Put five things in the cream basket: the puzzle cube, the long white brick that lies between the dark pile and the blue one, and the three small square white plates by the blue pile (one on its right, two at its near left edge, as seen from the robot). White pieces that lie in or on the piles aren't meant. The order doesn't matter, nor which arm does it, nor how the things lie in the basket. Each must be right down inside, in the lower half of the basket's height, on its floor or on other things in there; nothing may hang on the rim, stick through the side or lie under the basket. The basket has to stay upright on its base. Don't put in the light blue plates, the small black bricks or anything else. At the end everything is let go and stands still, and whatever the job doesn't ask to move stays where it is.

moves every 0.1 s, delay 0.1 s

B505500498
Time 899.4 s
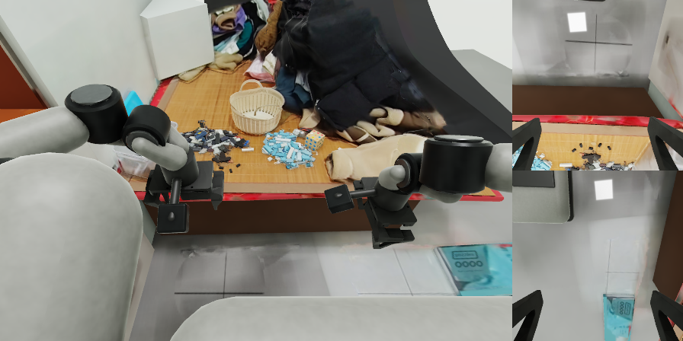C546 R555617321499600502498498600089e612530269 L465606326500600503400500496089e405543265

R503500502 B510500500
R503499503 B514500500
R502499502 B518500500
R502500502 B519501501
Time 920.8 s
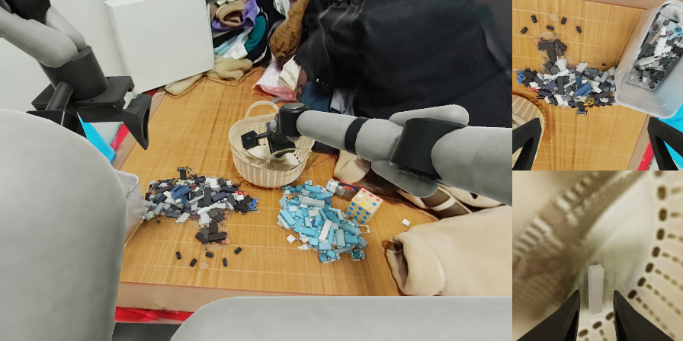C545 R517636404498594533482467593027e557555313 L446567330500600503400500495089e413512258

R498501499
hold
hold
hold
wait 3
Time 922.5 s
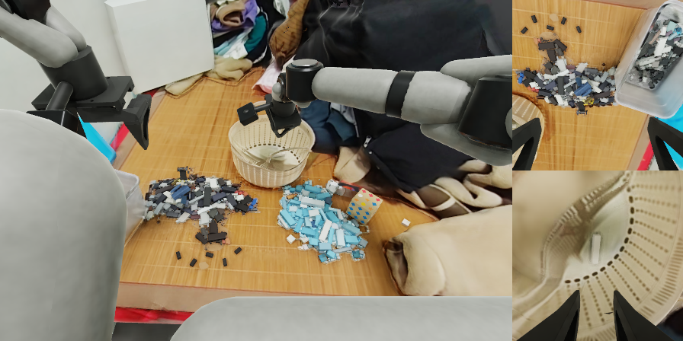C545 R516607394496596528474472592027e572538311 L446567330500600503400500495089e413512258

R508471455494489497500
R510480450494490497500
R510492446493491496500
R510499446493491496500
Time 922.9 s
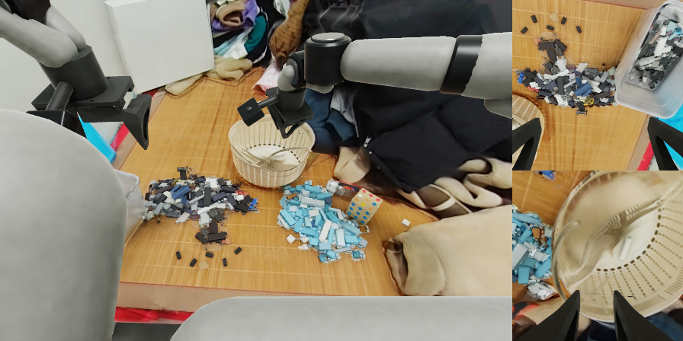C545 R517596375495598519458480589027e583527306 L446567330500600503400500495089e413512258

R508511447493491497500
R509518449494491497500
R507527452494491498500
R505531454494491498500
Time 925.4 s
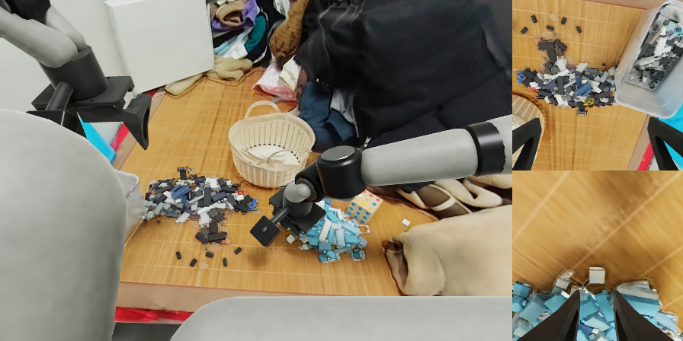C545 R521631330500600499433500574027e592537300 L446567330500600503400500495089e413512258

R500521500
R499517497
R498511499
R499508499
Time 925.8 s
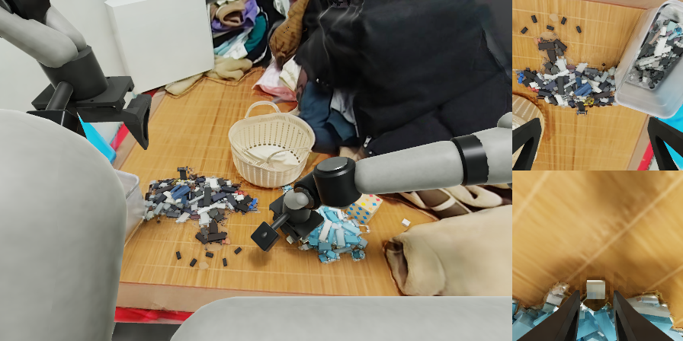C545 R521638331500600499434501575027e591541301 L446567330500600503400500495089e413512258

R500504499
R500503499
R500502499500501500495
R500502499500501500495
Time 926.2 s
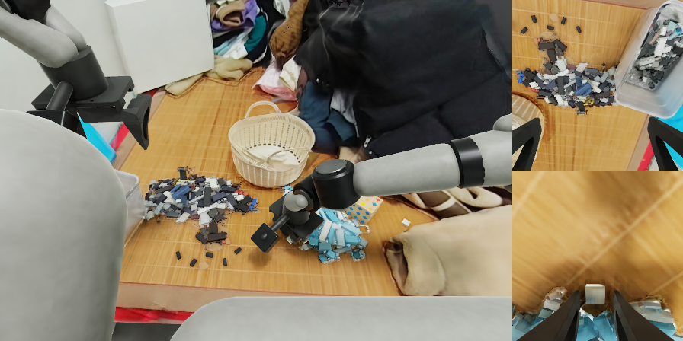C545 R521639331500600499434501575026e591542301 L446567330500600503400500495089e413512258

R499501499500500501494
R499501498500499501494
R499501498500500500494
R500502499500500500494
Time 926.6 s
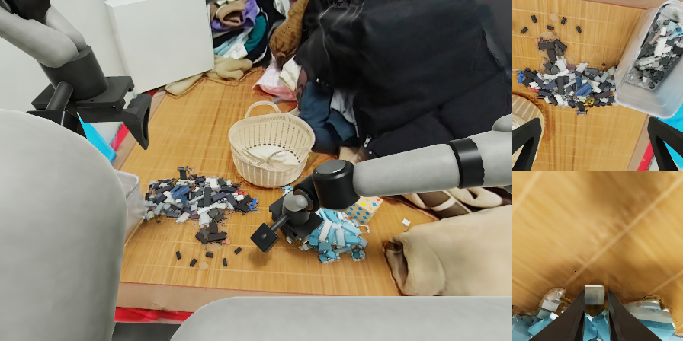C545 R521639331500600499434500575017e591542301 L446567330500600503400500495089e413512258

R500501500500500500495
R500501500500500500495
R500501500500500500495
R500501500500500500495
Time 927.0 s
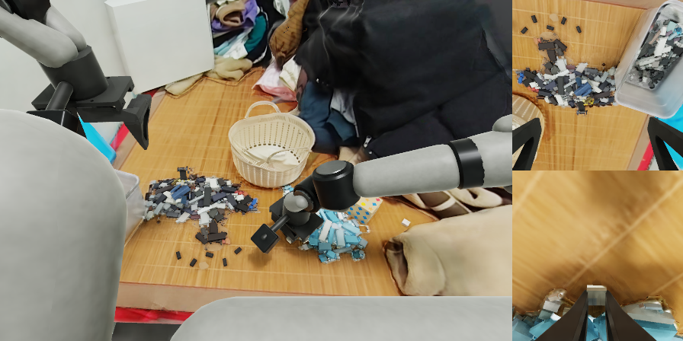C545 R521639331500600499434500575013e591542301 L446567330500600503400500495089e413512258

R500495500500500500507
R500489500
R500476500
R502465501
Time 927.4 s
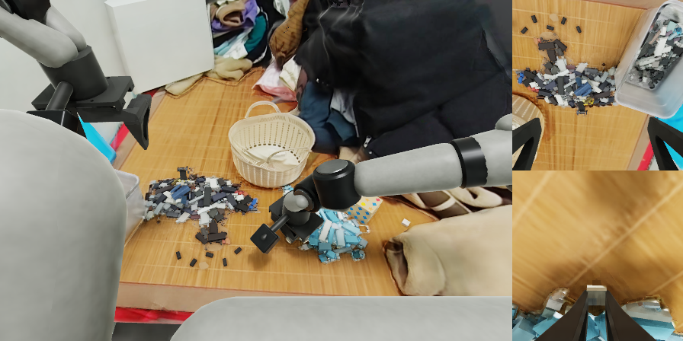C545 R521637330499600499434500575013e591540301 L446567330500600503400500495089e413512258

R501475505
R502490505
hold
R503502499
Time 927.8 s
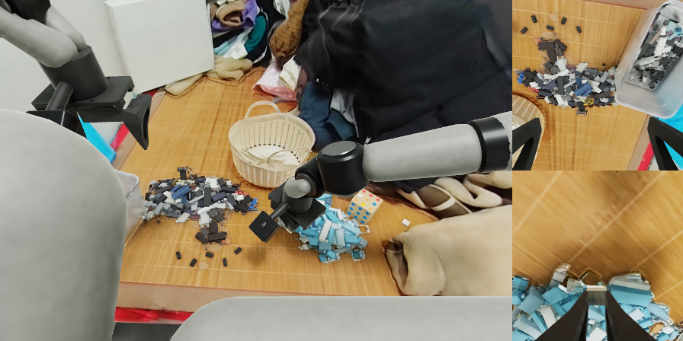C545 R520628332499600501434499575013e593535300 L446567330500600503400500495089e413512258

R503502499
R502501499
hold
hold
hold
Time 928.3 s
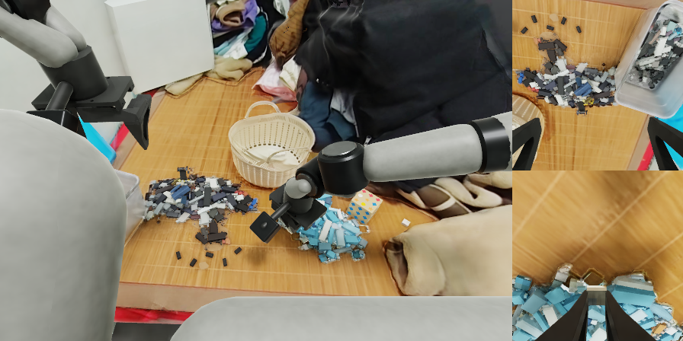C545 R521629331499600500434500575013e593534300 L446567330500600503400500495089e413512258

R500484504501502499500
R500467507503503498500
R497453522505504498500
R495449535506504498500
R495452539506505498500
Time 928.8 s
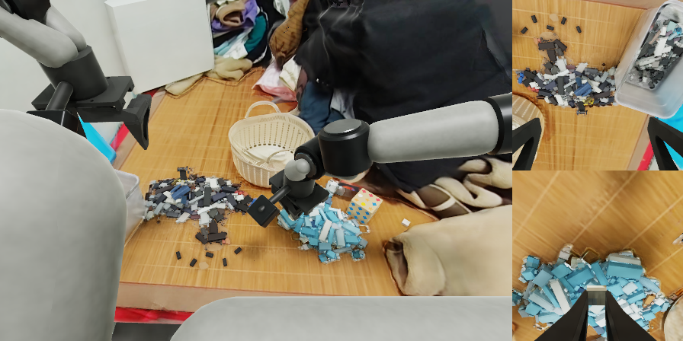C545 R521616335502600502438500578013e592528299 L446567330500600503400500495089e413512258

R496454540506505498500
R494456540505504498500
R493456542505503497500
R492460544505503497500
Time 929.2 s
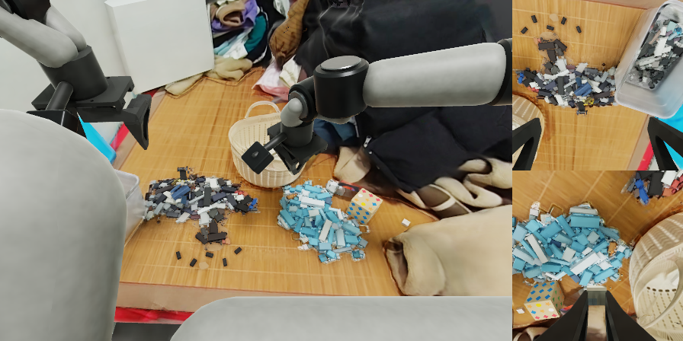C545 R521598352507599508444497583013e588521300 L446567330500600503400500495089e413512258

R491462546505504498500
R491468549505504498500
R491473553506504497500
R491492553507505496500
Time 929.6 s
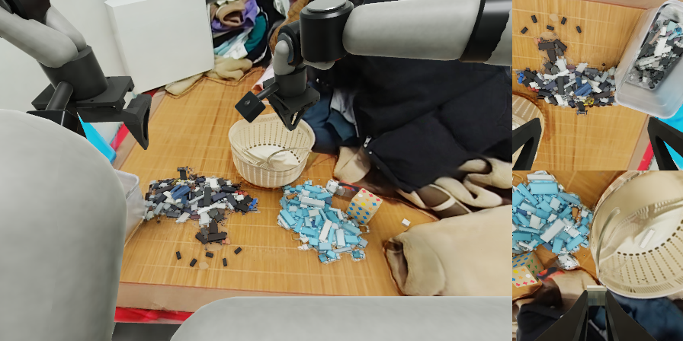C545 R519584371511598513451494587013e579518304 L446567330500600503400500495089e413512258

R491507553507506496500
R494531539506505497500e464519515
R497550527505504497500e471526512
R500559516504503497500
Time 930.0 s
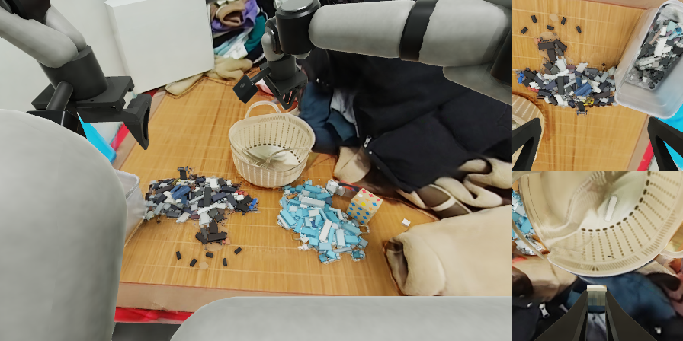C545 R519588391519596522459487590013e566523310 L446567330500600503400500495089e413512258

R501560512504504498500
R503561508502502499500
R503560508
R502559507
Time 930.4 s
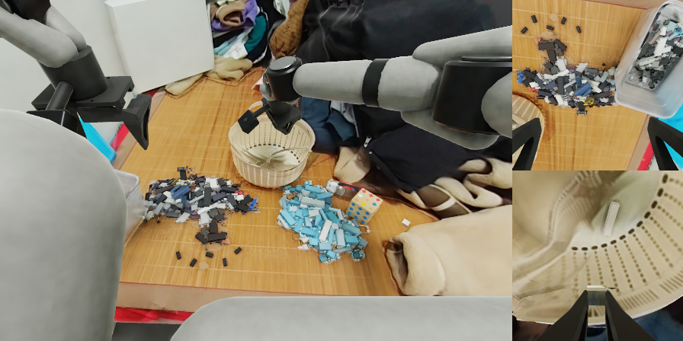C545 R522612396523594525463485592013e559536313 L446567330500600503400500495089e413512258

R501558505
R498545504
R497534503
R495522503
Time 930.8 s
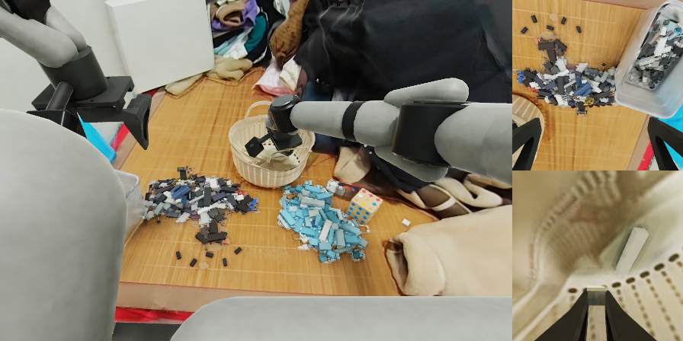C545 R525632398523594524463486592013e553548314 L446567330500600503400500495089e413512258

R495513502
R494506501501499501515
R495503501501499500515
R497501501501499500510
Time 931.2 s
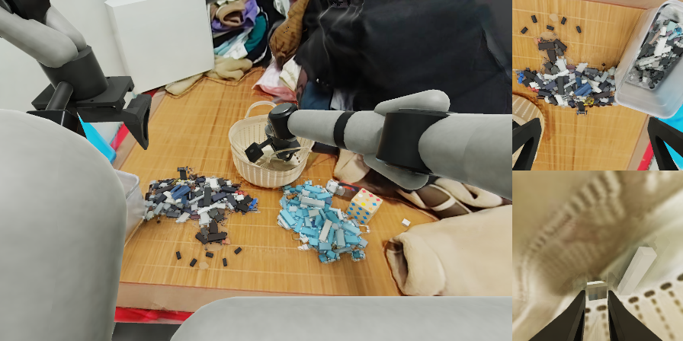C545 R524637399523594525463485592022e550551314 L446567330500600503400500495089e413512258

R497500501
R497500501
R498500502
R498500501
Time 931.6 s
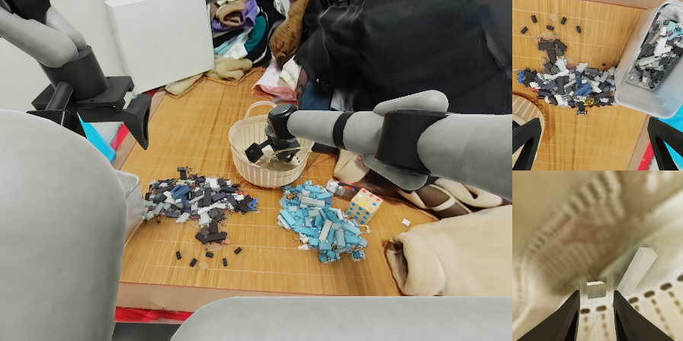C545 R524637399523594525463485591027e550551314 L446567330500600503400500495089e413512258

hold
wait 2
R497485498
R495469496
R497451495
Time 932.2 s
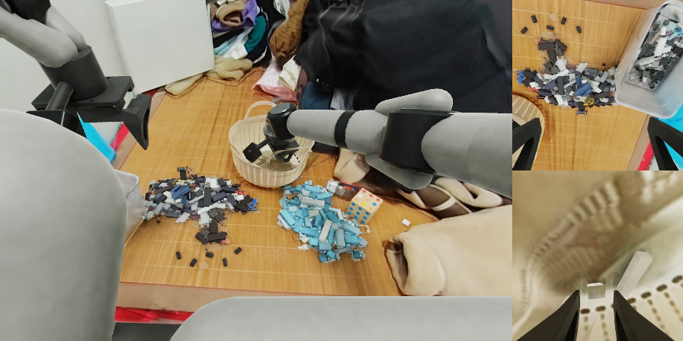C545 R522634398521594525461485591027e552549314 L446567330500600503400500495089e413512258

R500442496
R500441494499502500500
R499442491497502502500
R500445483496502503500
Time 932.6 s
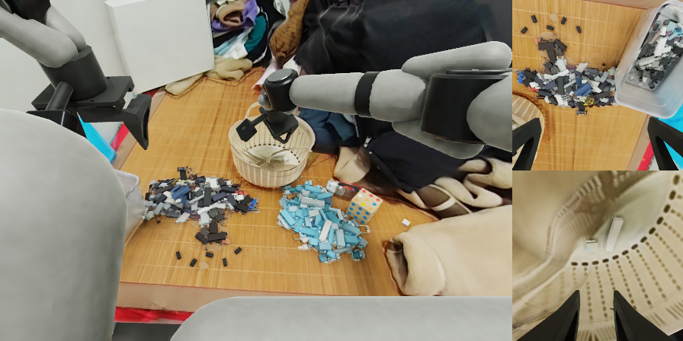C545 R519612395520595524462485591027e560537313 L446567330500600503400500495089e413512258

R502447476496502504500
R507465463494503505500
R511482453493504506500
R515503447494503505500
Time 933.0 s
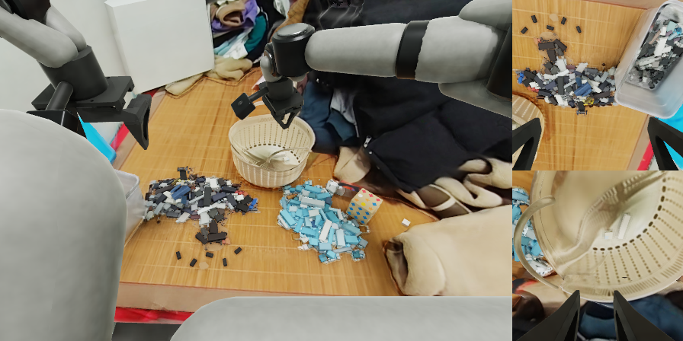C545 R518594382513598517464489593027e570525310 L446567330500600503400500495089e413512258

R516517446494503503500
R514524448495503503500
R512526450496502503500
R512531448495502503500
